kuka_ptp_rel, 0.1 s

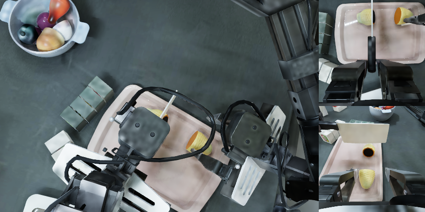R joints 38 46 -22 -31 110 145, -161 -97 48, 78 -21 -58, -25 -97 1, 52. L joints -4 16 8 -5 44 15, -57 -11 99, -10 -37 -92, -95 31 -2, 12. Camera -107 23 717, 4 -22 -97, -97 -24 1

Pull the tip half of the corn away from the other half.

R: PTP_REL {A1 1.05, A2 -2.36, A3 3.55, A4 0.95, A5 -1.47, A6 0.76}
R: GRIP(52.5)
L: PTP_REL {A1 -0.44, A2 1.84, A3 -2.49, A4 2.01, A5 0.13, A6 -0.04}
L: GRIP(0.0)
